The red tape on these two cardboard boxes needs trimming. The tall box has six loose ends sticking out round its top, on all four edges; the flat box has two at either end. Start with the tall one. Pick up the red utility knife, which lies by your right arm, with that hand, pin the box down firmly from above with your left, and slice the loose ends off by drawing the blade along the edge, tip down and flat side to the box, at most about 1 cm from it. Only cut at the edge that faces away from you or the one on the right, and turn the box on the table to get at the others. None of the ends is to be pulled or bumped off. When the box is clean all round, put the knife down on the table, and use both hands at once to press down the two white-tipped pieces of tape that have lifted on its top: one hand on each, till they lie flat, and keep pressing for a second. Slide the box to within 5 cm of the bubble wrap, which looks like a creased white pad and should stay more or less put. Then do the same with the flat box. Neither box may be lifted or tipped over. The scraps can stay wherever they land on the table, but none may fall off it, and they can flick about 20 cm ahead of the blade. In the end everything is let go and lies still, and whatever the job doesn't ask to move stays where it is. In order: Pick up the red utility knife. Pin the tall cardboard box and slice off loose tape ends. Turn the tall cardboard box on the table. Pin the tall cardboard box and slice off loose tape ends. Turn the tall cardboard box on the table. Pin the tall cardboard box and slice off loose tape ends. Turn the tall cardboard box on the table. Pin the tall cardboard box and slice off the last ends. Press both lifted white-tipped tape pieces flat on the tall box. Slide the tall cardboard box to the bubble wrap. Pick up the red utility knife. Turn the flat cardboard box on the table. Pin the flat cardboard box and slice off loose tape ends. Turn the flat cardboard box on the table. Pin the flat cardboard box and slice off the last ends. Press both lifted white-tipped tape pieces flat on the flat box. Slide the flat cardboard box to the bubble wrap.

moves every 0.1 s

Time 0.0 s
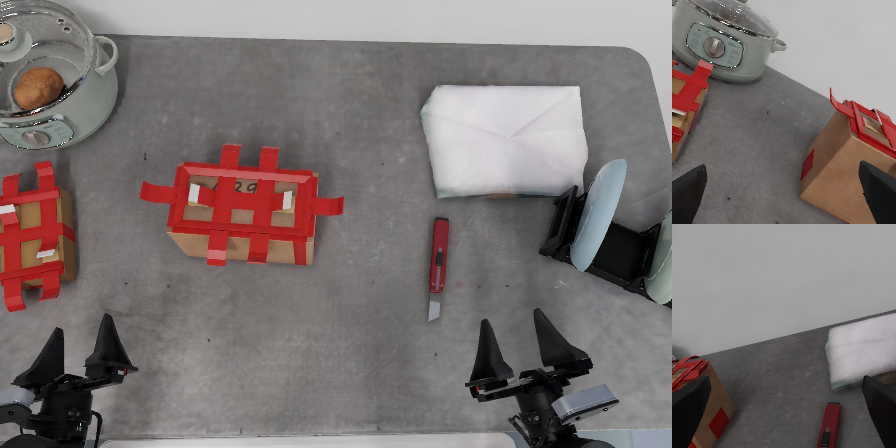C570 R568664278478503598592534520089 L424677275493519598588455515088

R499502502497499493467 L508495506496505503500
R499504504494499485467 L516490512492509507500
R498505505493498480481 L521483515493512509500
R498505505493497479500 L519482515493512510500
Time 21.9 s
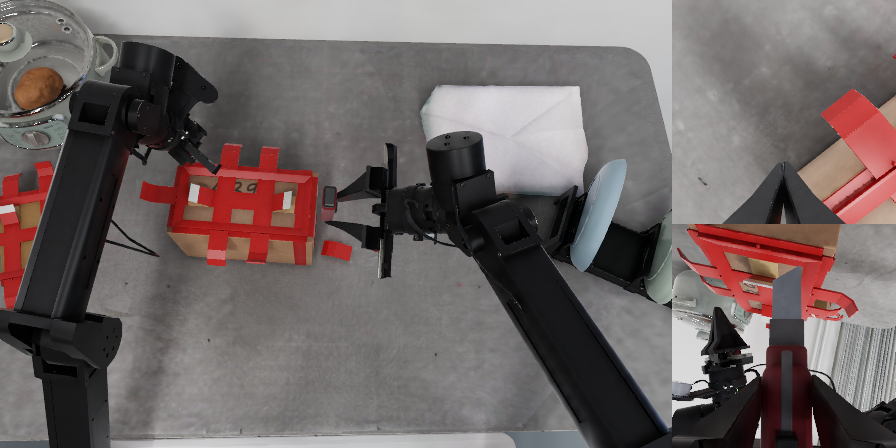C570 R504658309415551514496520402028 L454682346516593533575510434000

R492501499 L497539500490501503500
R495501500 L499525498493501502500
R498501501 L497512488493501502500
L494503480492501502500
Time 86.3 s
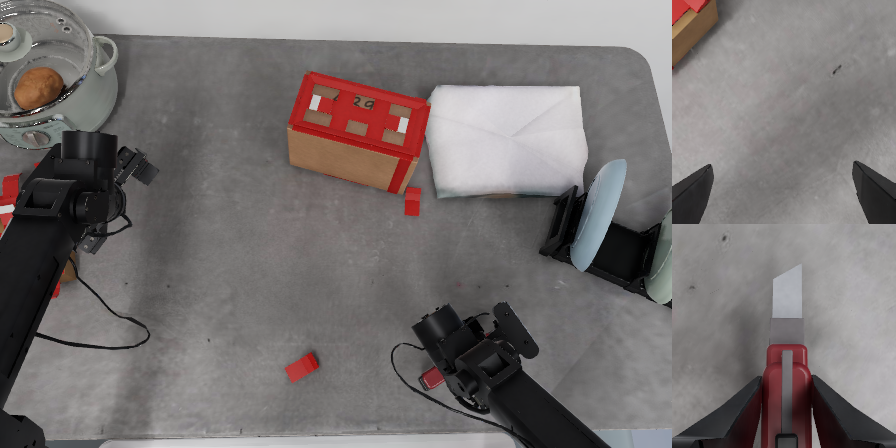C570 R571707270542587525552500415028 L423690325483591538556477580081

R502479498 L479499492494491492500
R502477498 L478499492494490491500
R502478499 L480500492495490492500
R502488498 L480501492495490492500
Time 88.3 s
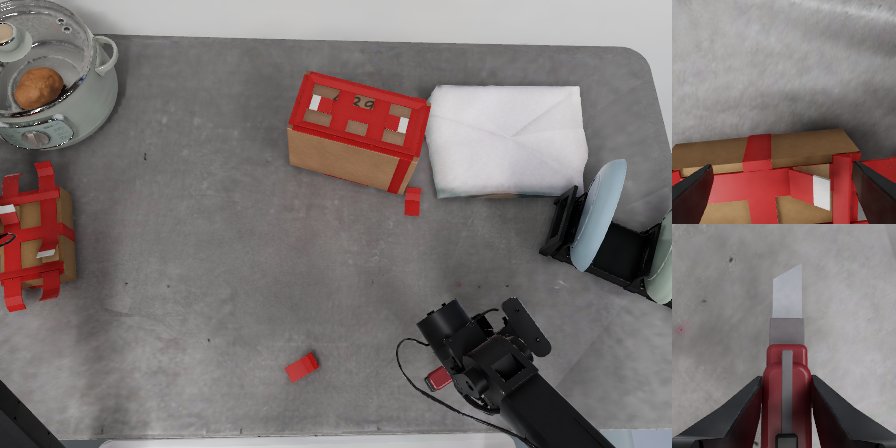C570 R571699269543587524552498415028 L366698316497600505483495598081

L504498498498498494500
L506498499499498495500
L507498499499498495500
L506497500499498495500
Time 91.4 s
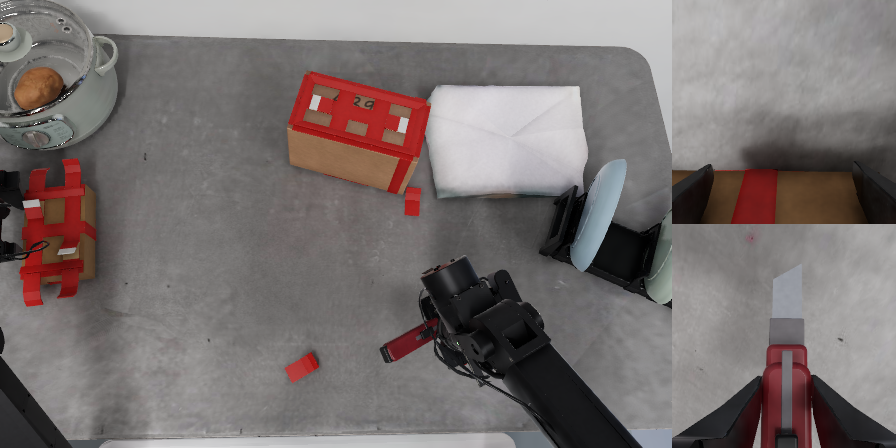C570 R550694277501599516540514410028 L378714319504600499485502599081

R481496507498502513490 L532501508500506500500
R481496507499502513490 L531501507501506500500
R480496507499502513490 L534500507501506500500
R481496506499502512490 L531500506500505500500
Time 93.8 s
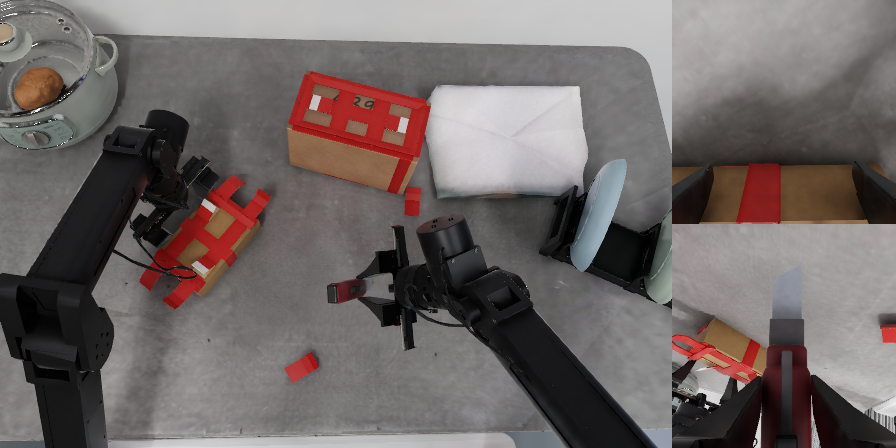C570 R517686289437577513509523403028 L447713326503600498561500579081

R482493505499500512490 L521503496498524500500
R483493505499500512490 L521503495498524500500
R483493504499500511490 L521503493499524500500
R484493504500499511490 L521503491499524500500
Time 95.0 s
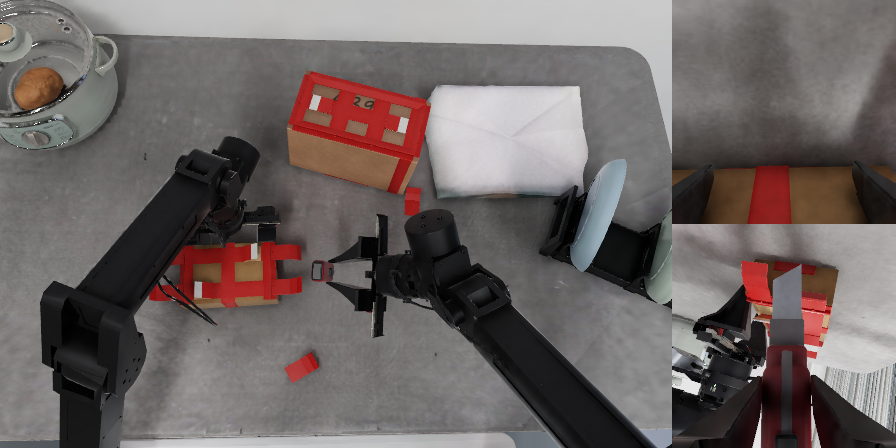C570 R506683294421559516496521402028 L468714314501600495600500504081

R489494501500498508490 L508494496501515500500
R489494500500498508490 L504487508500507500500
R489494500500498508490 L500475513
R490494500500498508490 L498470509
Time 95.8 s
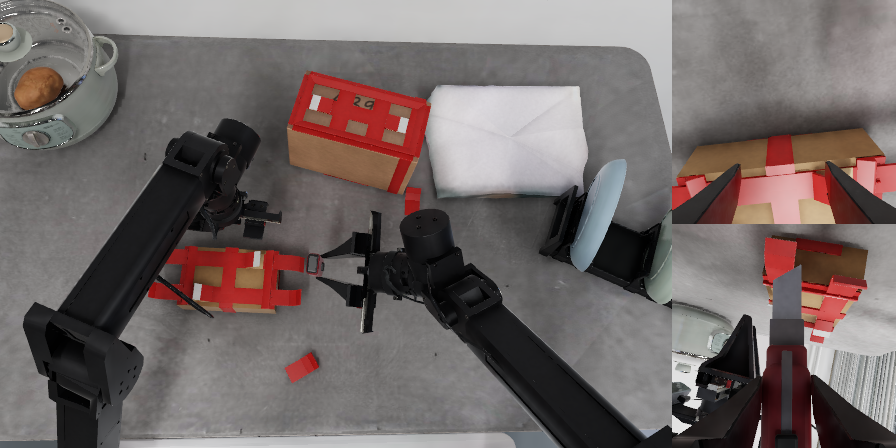C570 R502682296417553517493519402028 L469698314502600499599498484042

R496496497501497503490 L501487493513520491460
R497496497500497503490 L502491494513520491464
R497496497500497503490 L502492494513520491481
R497497498501498503490 L502494494513520491500
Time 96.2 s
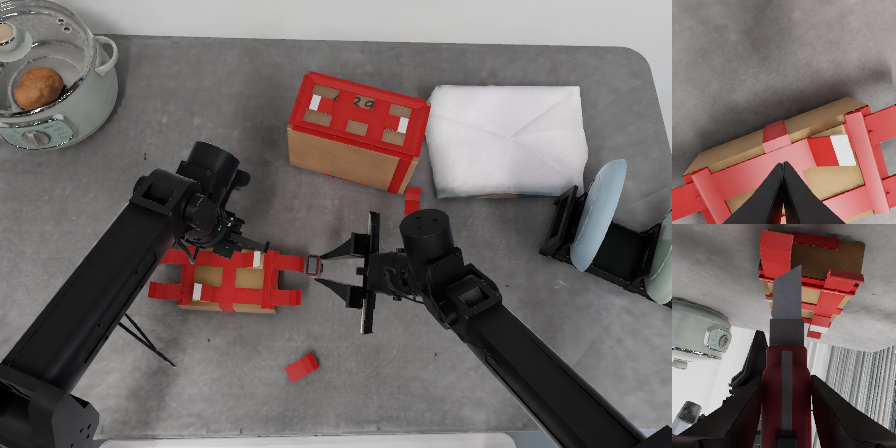C570 R502681295416552515494519402028 L468695308513599511591492460000

R498498499 L503494493513520491500
L503496493512521491500
L503497493512521491500
L503499493513521491500
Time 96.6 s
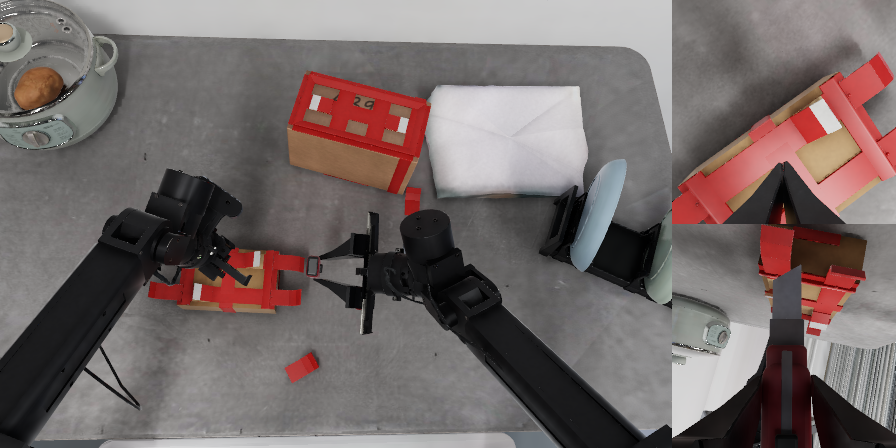C570 R501681295415551515495520402028 L467695303526595519578491438000

L503500492513520490500
L504500493513519491500
L504500495512517492500
L505500497510515493500
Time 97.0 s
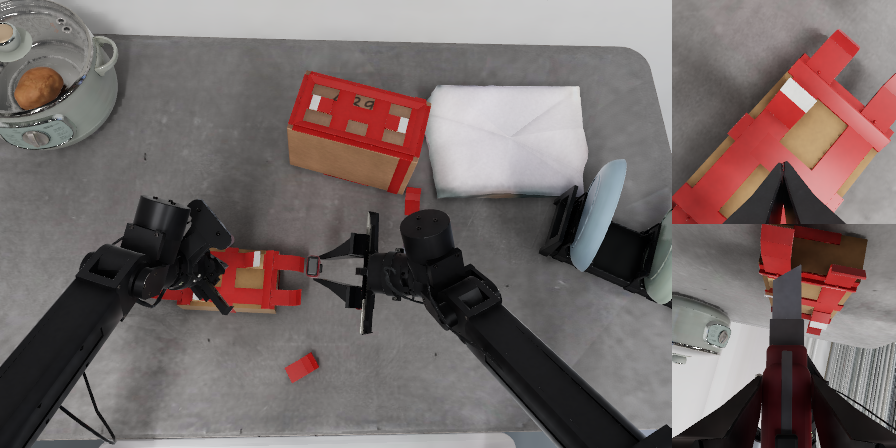C570 R501681295415550515495520402028 L467696298538589523563493423000

L504499498508512493500
L504499498507511494500
L504499498507511494500
L504499497508511494500
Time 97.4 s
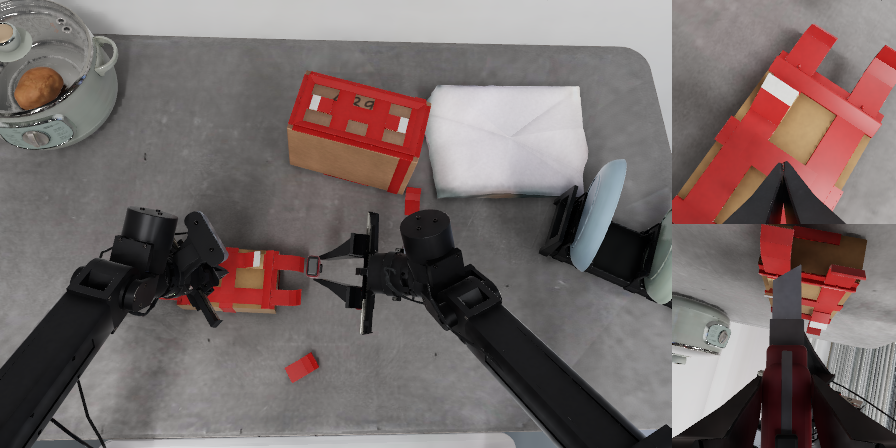C570 R501681295415550515495520402028 L467698296546586524553496415000

L503498498507508495500
L504497501505505496500
L504496503503503497500
L503496503502502498500
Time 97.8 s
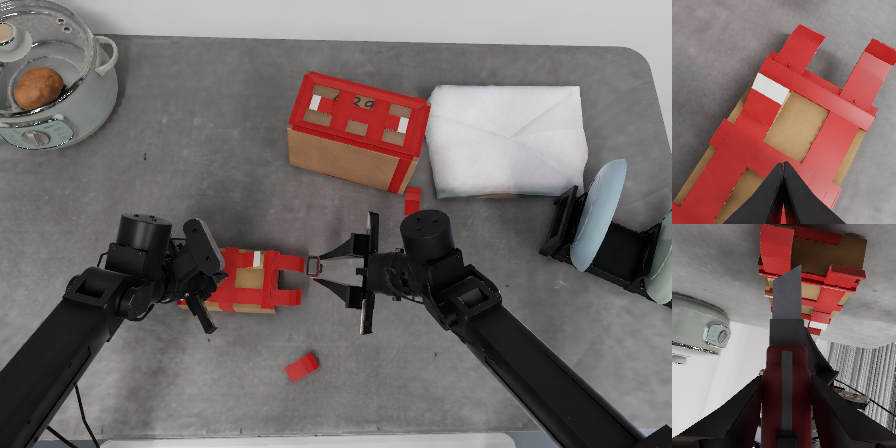C570 R501681295415550515495520402028 L467698295549584525548498413000

L503496503
L503496503
L503497502
L502498502
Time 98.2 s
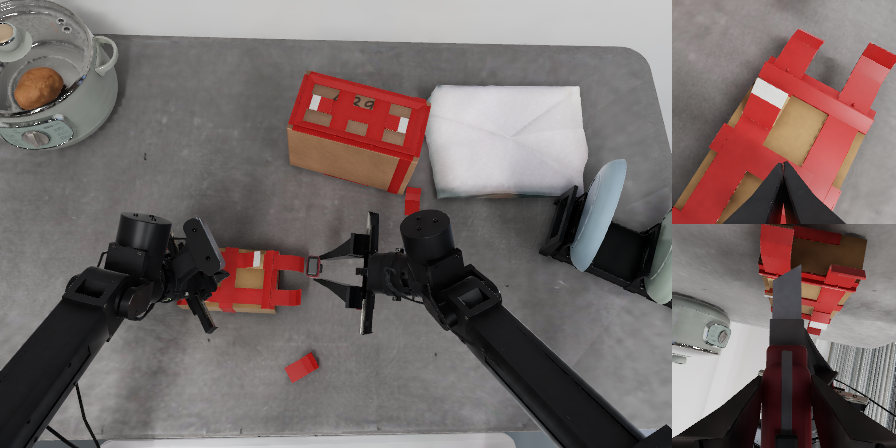C570 R501681295415550515495520402028 L467698296550583525548498412000

L501498502
hold
hold
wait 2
L508511501499499500500
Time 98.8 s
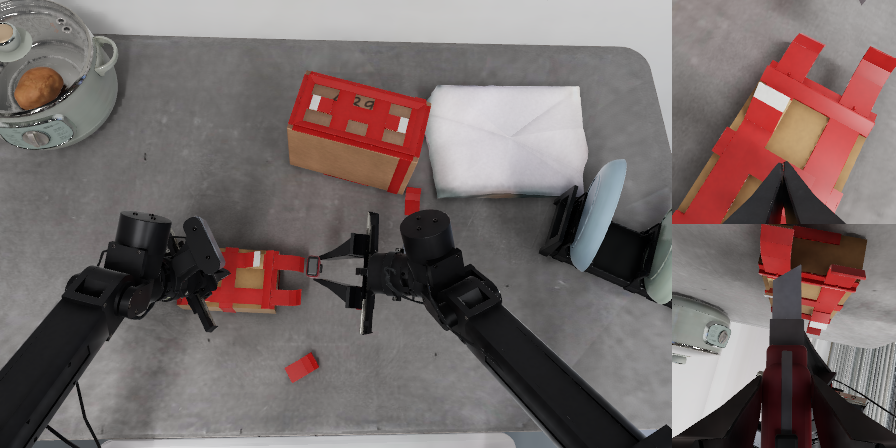C570 R501681295415550515495520402028 L468698296550583526547498412000

L516521502499498499500
R495502514500499500490 L514523501
R489503528 L507518501
R488504529500498499490 L502513502
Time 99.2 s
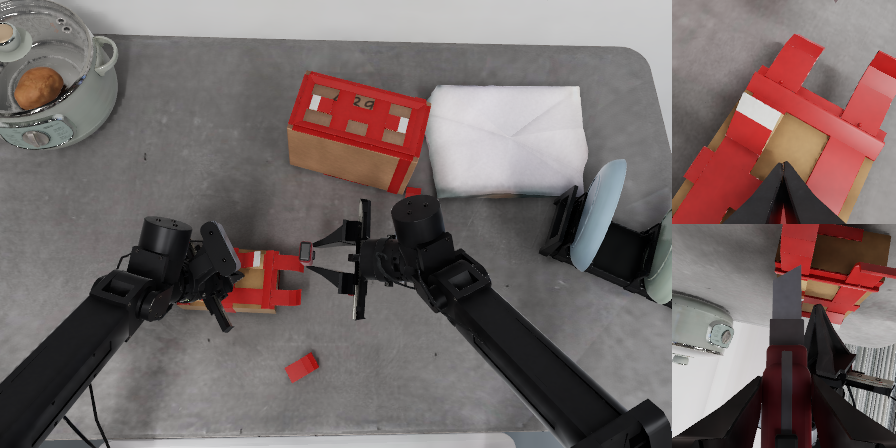C570 R498682301415550514496520402028 L472704297551582525548497412000

R489506526 L495519496498497505500
R487509525 L488525491495497508500
R486515519 L482530485492496511500
R486518511 L476537478489496514500
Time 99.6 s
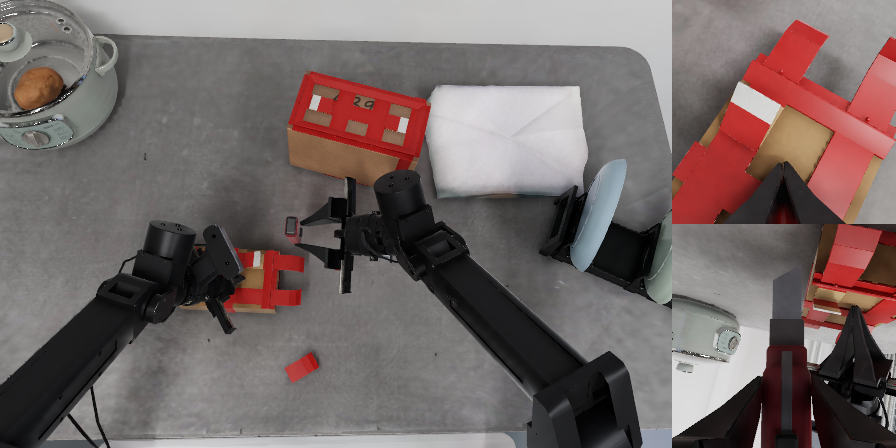C570 R493686309415551513497519402028 L472707296550583526549497413000

R489515507 L474538478488495516500
R488515505 L474535479489495516500
R486518505 L474534479489495516500
R489517499 L474534479489495516500
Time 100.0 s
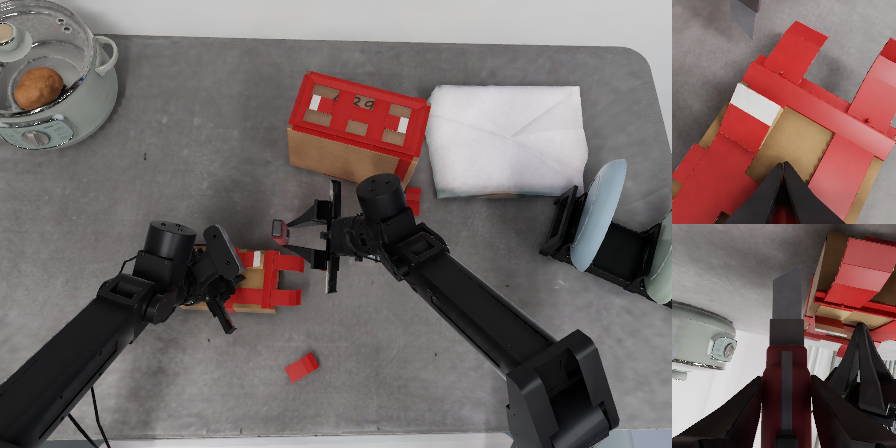C570 R488691310414550512498519402028 L472708296550583526549497413000

R493512493 L474534479489495516500
R497506489 L474534479489495516500
R498502486 L474534479489495516500
R499499485 L474534479489495516500
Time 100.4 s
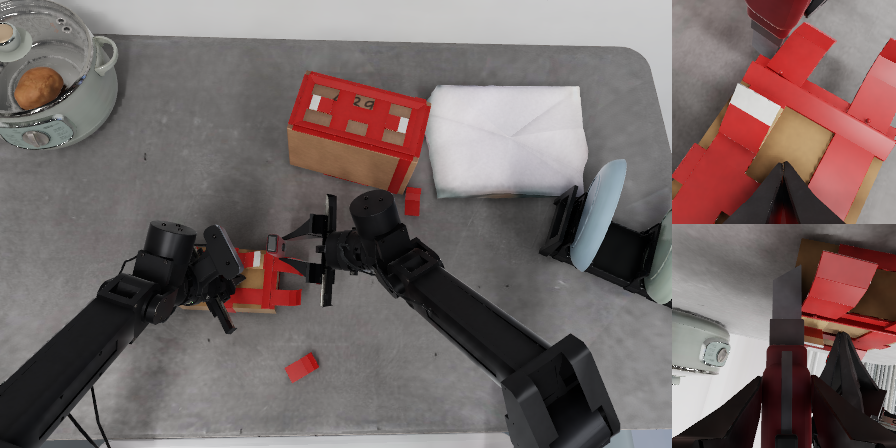C570 R487694305415551513497520402028 L472708296550583526549497413000

R498500482 L474534479489495516500
R498501481 L474534479489495516500
R498502482 L474534479489495516500
R499500485 L474534479489496516500
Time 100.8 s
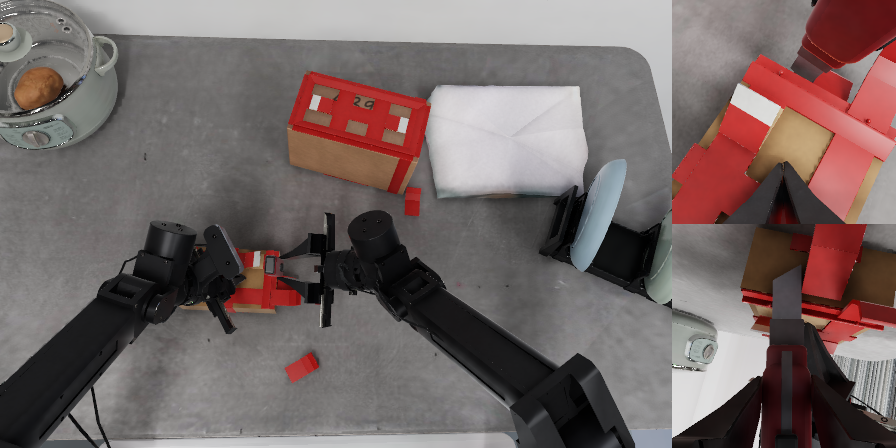C570 R487693297415551512498519402028 L472708296550583526549497413000

R499500485 L474534479489496516500
R499500485 L474534479489495516500
R499501485 L474534479489495515500
R499501485 L474534479489495515500
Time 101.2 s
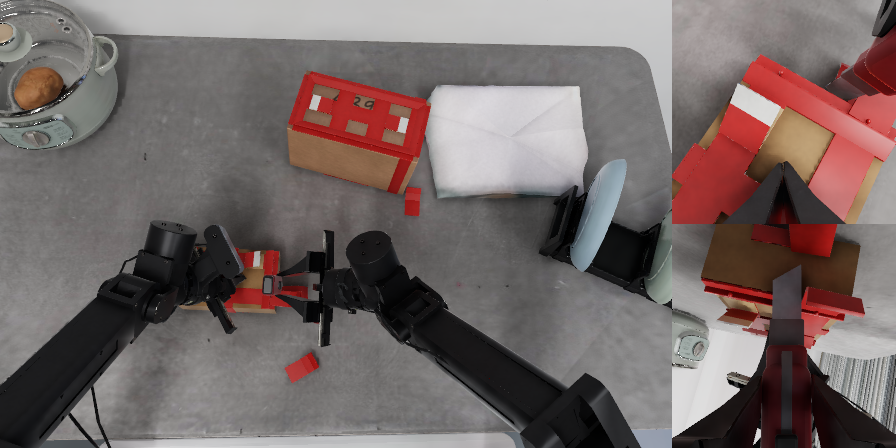C570 R487693290415551513497520402028 L472708296550583525549497413000

R499500485 L474534479489495516500
R498501480 L474534479489495516500
R498501481 L474534479489496516500
R501501485 L474534479489496516500
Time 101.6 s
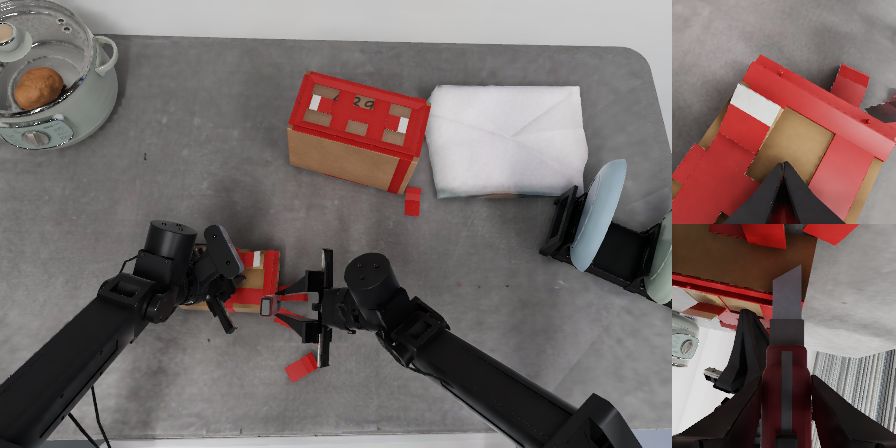C570 R486693283415551512498519402028 L472708296550583525549497413000

R502500486 L474534479489495516500
R513492490 L474534479490495516500
R520486495 L473534479490495516500
R517489499 L473534479489496516500
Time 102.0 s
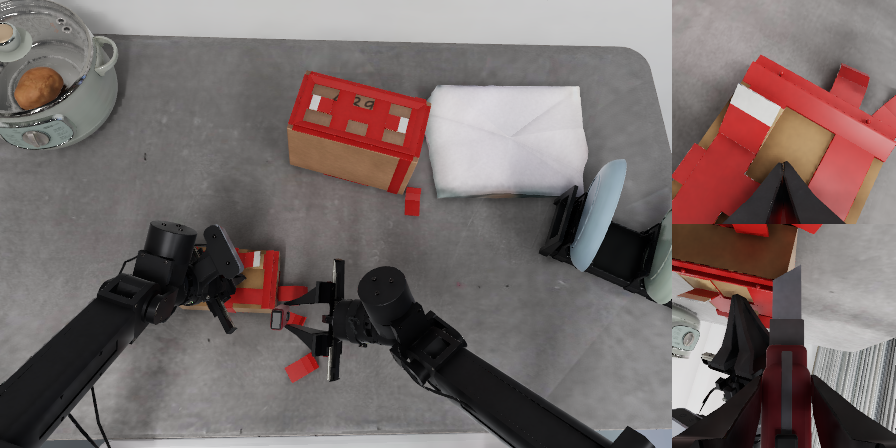C570 R491689279414550513497520402028 L472708296550583526549497413000

R513492499 L474534479489496516500
R512492500 L474534478489496516500
R511490502 L474534478489495516500
R509491502 L474534479489496516500
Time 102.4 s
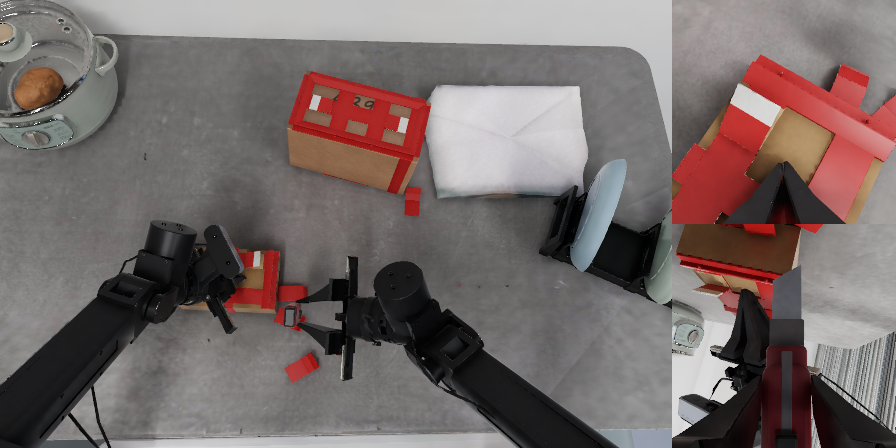C570 R495685279415551513497520402028 L472708296550583525549497413000

R507493501 L474534479489496516500
R506494501 L474534478489496516500
R505494502 L473534478490495516500
R505494502 L473534479490495516500
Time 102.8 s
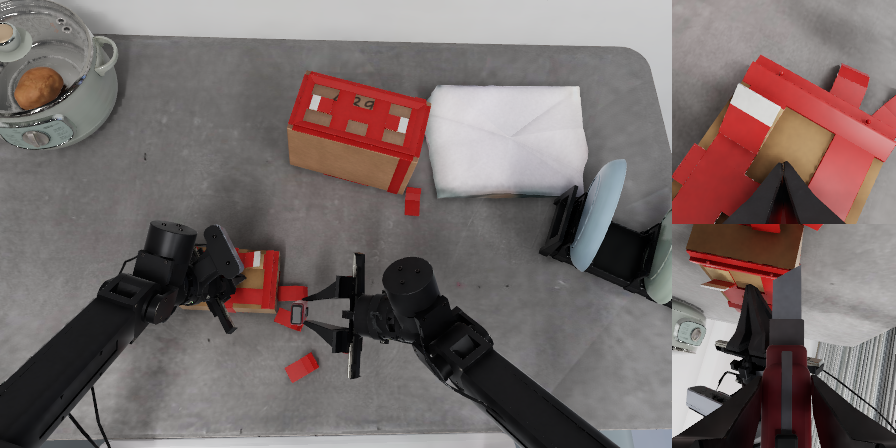C570 R497683280415551513497519402028 L472708296550582526549497413000

R505493502 L473534479489495516500
R505495501 L474534478489496516500
R503497501 L474534478489496516500
L473534479489495516500
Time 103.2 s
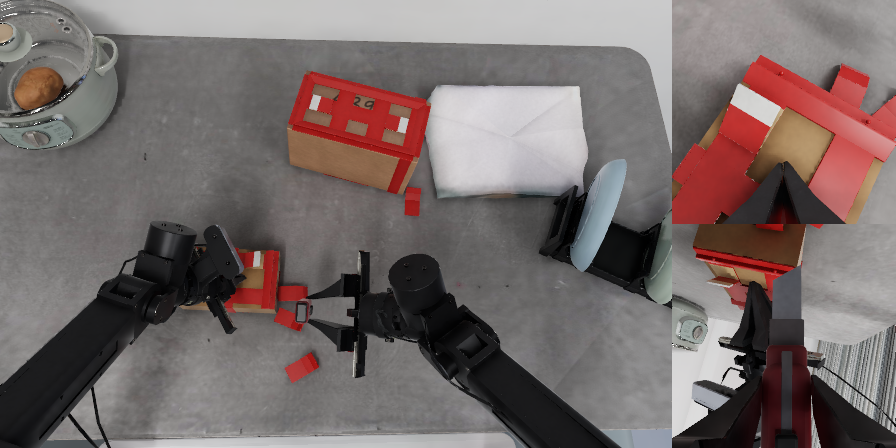C570 R498681280415551513497519402028 L473708296550582526549497413000

L473534478489495516500
L474534479489496516500
L473534479489496516500
L473534478489495516500
L474534478489495516500
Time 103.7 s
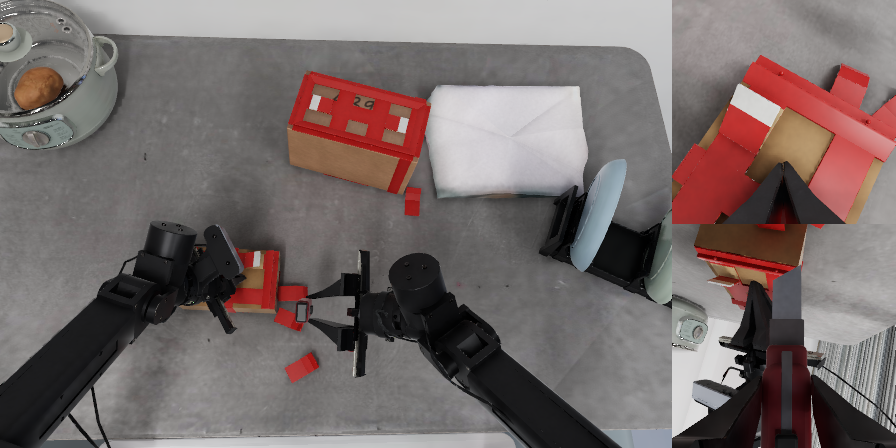C570 R498681280415551513497520402028 L473708296550582526549497413000

L473534479489495516500
R515500500 L478527482491496513500
R530500500 L483521486493497510500
R533502499 L487517488494498508500
R532503500 L492511492496499505500
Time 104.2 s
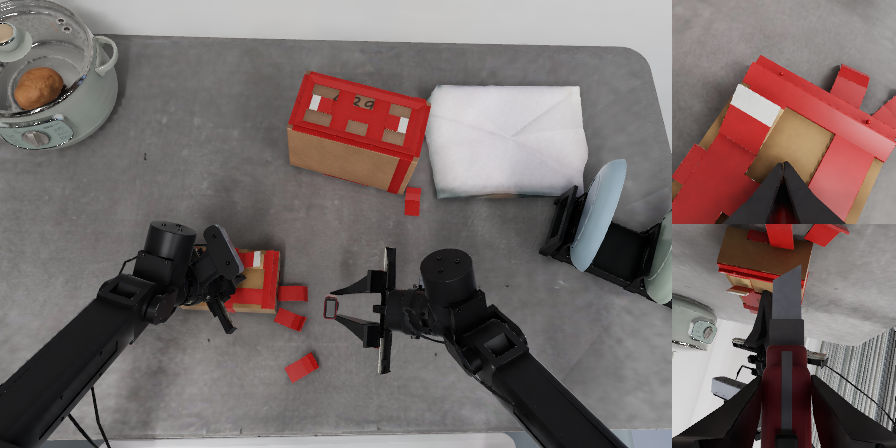C570 R509680282415550514496520402028 L473708296550582526549497413000

R534503502 L497504496498499501500
R526503502 L499502497498500501500
R517501512 L498489496
R512500525 L498475495
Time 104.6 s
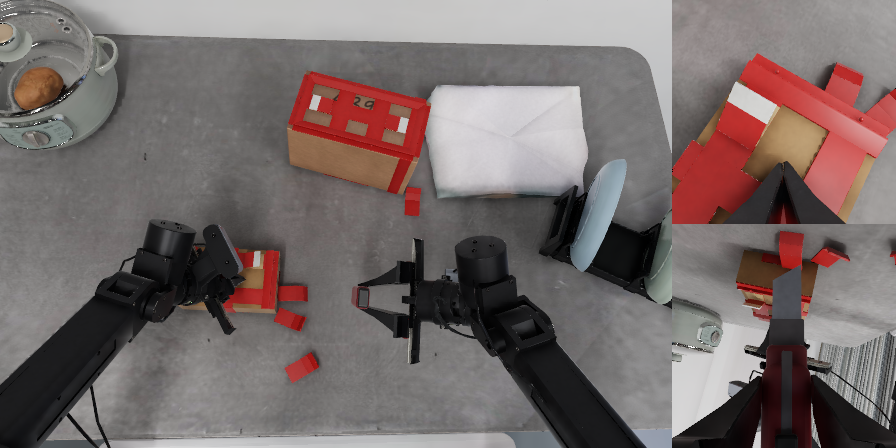C570 R518681287415550514496520402028 L472705295550583523549495413000

R510501524 L499474495
R507502524499500500490 L502485490498499506500
R505501529 L503498482495498512500
R505502531 L503501481495498514500
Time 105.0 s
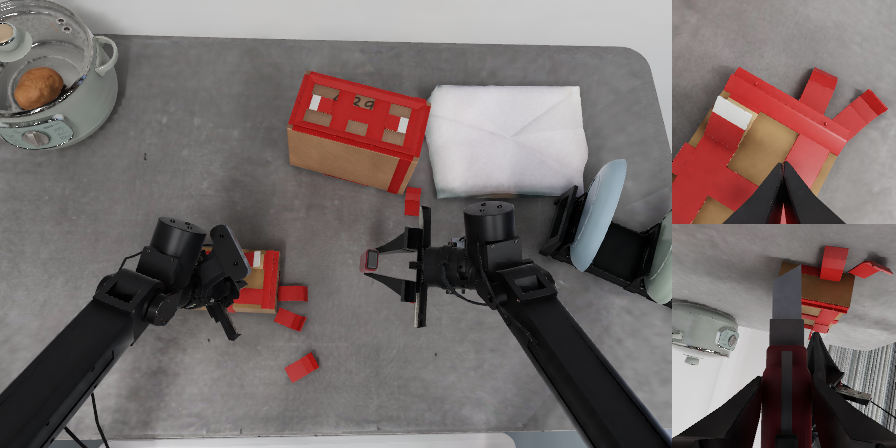C570 R520681299415550514495520402028 L474699291544588520548496413000

R503502515 L504501478495497517500
R500502502 L506501474495496519500
R499501498 L507501471494496521500
L505502471494496522500
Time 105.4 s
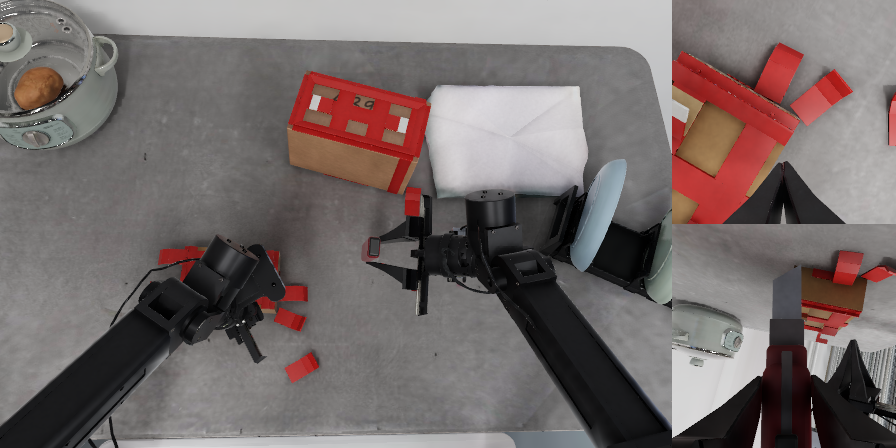C570 R521681301415550514495520402028 L479699282522596514549501413000

R499501498 L500512479496496517500
R499502498 L497522488498496511500
R499501499 L495532497499497506500
R500501499 L497537501500498503500
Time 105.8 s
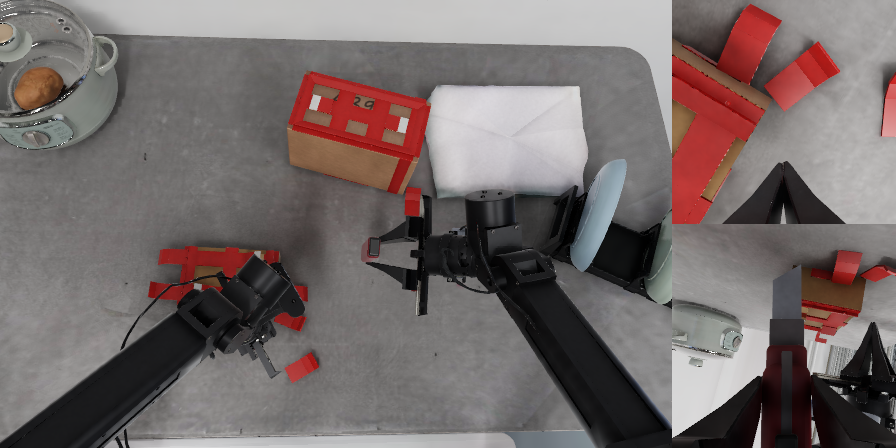C570 R521681301415550514496519402028 L480708277511599510551503414000

L498525503
L501512513
L503505521
L509503529
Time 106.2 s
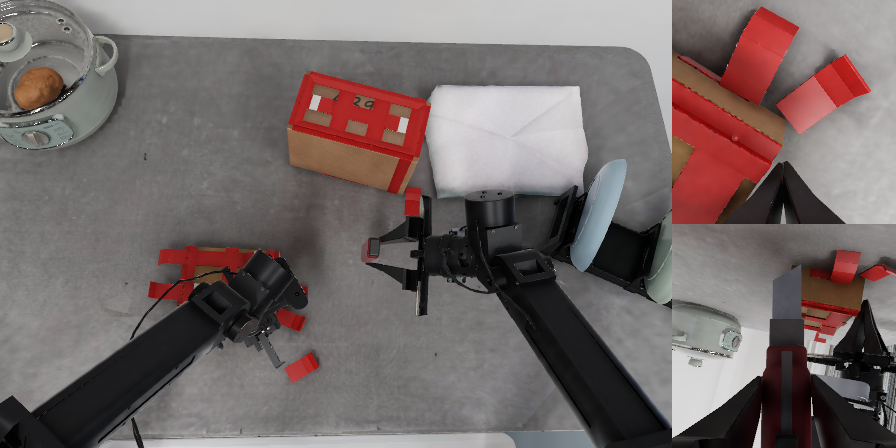C570 R521681301415550513496519402028 L481713282510599510552503414000

L515501532
L511500523
L506501523
L506501529
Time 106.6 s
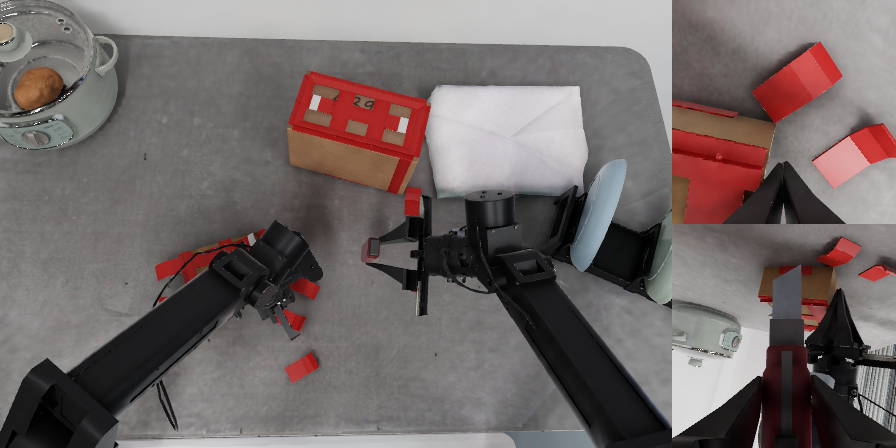C570 R521681301415550513496519402028 L487713293511599511551504414000

L504502525
L500502525501500503500
L499501531501500503500
L497502526501499503500
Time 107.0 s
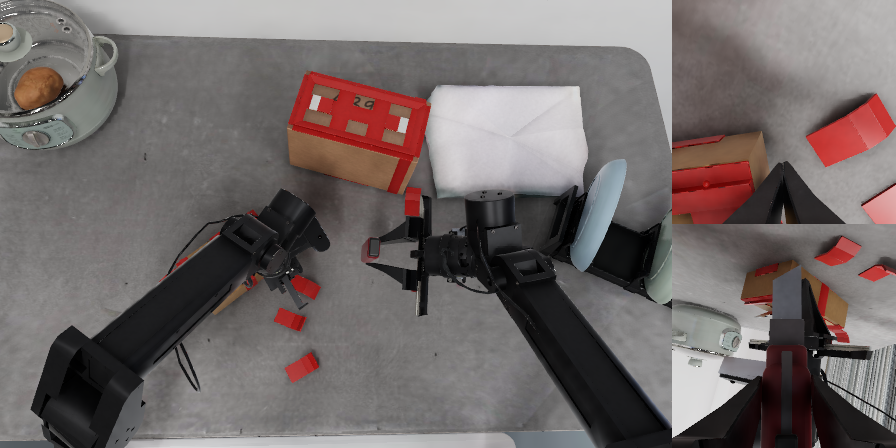C570 R521681301415550513496519402028 L488713304511599512552505415000

L491502526501499503500
L488502530500500504500
L488503524500500504500
L483504523500499504500
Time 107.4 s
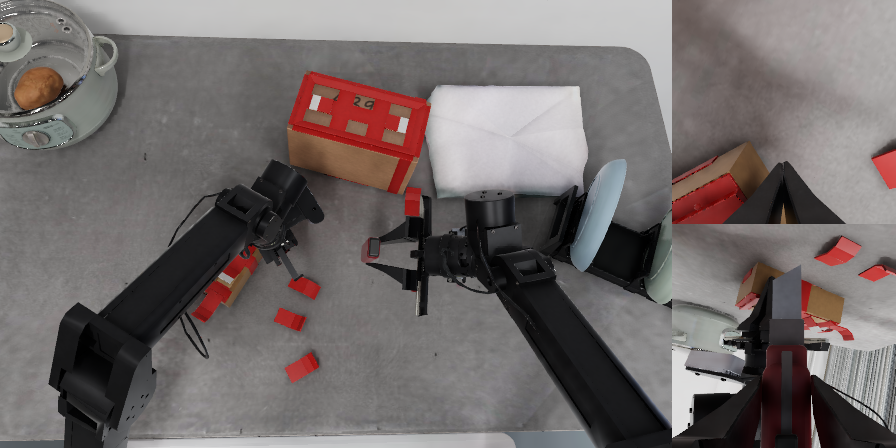C570 R521681301415550513496519402028 L486713315510599513552506415000

L481503527500500504500
L482504521500500503500
L477504520500499504500
L475504523500500504500
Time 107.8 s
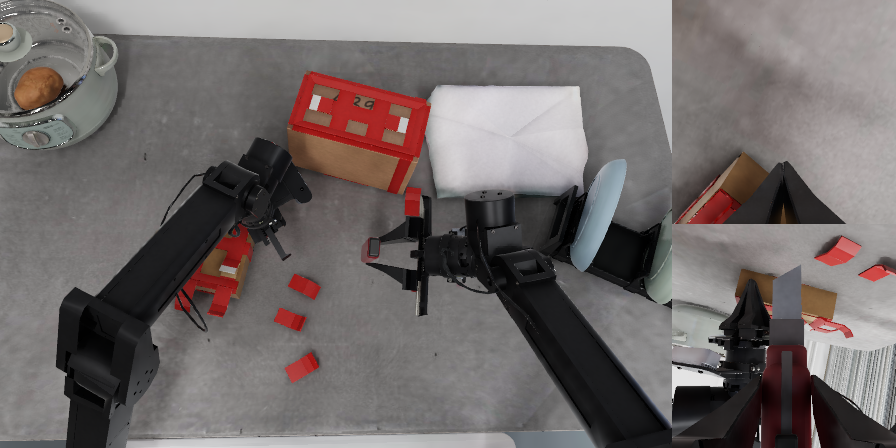C570 R521681301415550513496519402028 L480713324509599514552507415000

L478505517500500504500
L472505514499499504500
L468505516500500504500
L474505512499500503500
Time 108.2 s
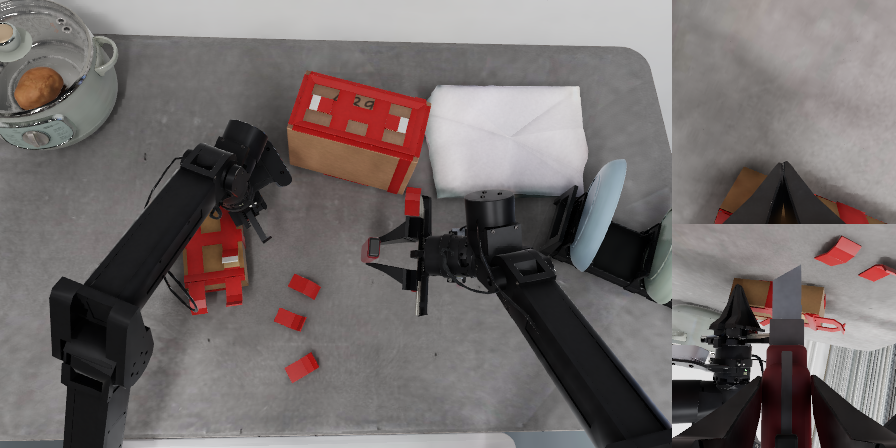C570 R521681301415550513496519402028 L471713331508599515553509416000

L469505509499499503500
L466505506499500504500
L472505503499500503500
L467503501499499503500
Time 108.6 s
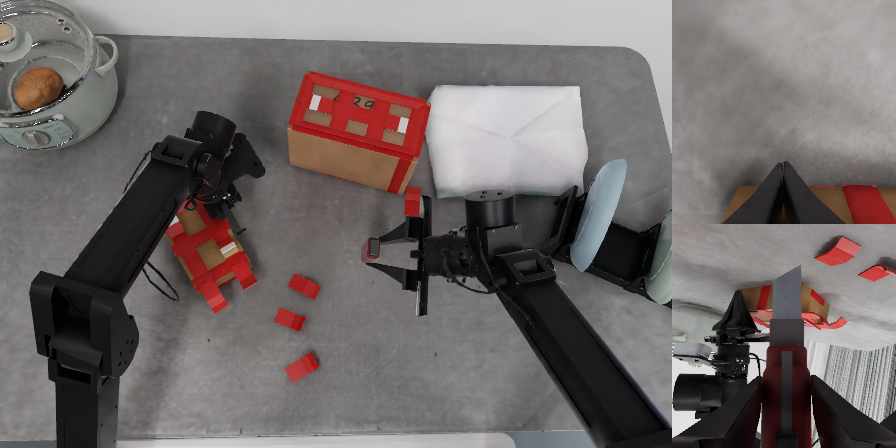C570 R521681301415550513496519402028 L460714334506599515553509416000

L463502500499500503500
L471502499499500503500
L469503496499500503500
L467503491499500503500
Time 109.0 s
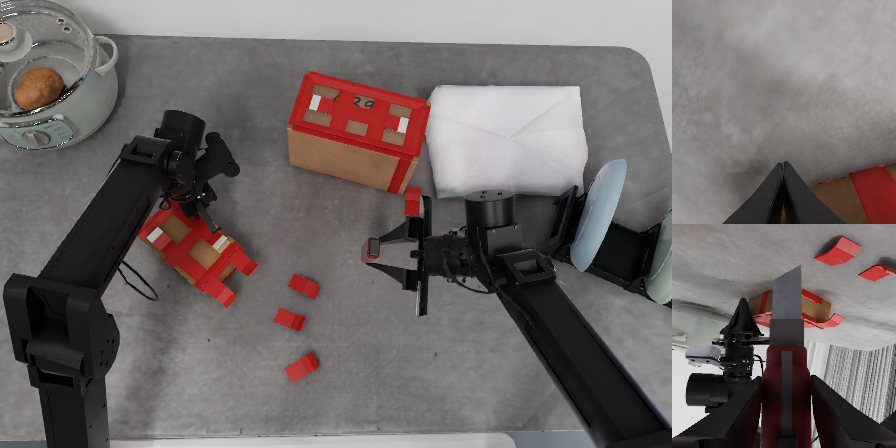C570 R521681301415550513496519402028 L450714333505599515553510416000

L472502492499500503500
L470502488499500503500
L469502482499500503500
L476502485499500503500
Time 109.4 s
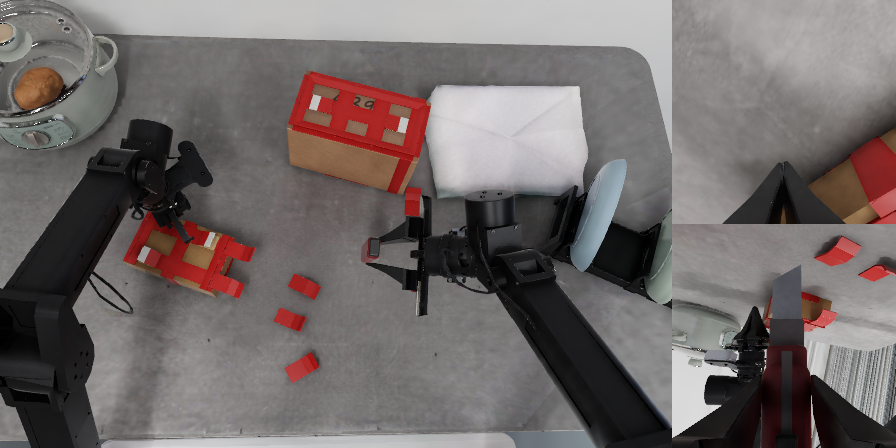C570 R521681301415550513496519402028 L439714329504599515554511416000

L478502486
L479503482
L484494488
L492487497
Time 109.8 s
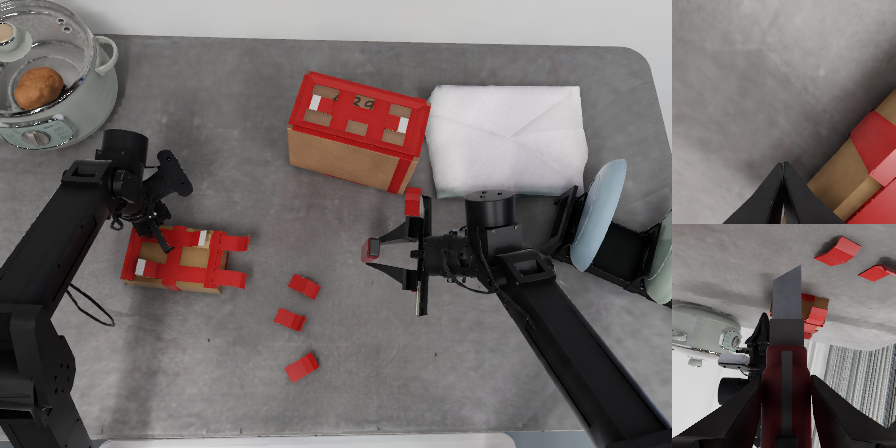C570 R521681301415550513496519402028 L433713325503599516554512417000

L499475502
L501466502
L501472499
R485500501 L505483489499501497500
